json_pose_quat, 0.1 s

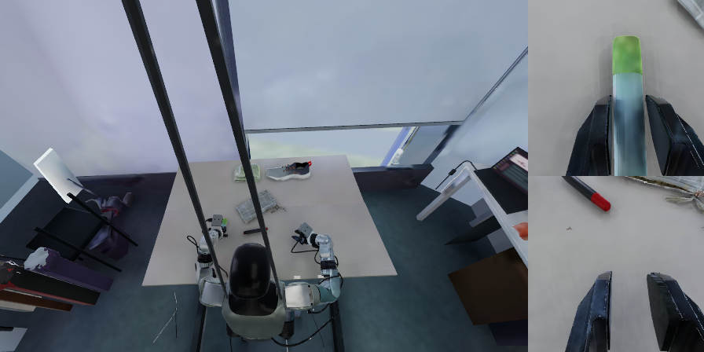R 306 -166 67, 41 74 -54, 87 -49 -1, 26. L 345 211 34, 66 -7 -75, -6 -100 4, 22. Camera -129 -52 1052, 63 4 -77, 4 -100 -2
{"right": {"position": [0.306, -0.166, 0.067], "rotation": [0.246, -0.759, -0.441, -0.412], "gripper": 0.026}, "left": {"position": [0.345, 0.211, 0.034], "rotation": [0.027, 0.935, -0.021, 0.353], "gripper": 0.022}}

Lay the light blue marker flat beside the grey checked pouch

{"right": {"rotation": [0.245, -0.759, -0.441, -0.412]}, "left": {"position": [0.344, 0.215, 0.023], "rotation": [0.006, 0.937, 0.003, 0.348], "gripper": 0.005}}
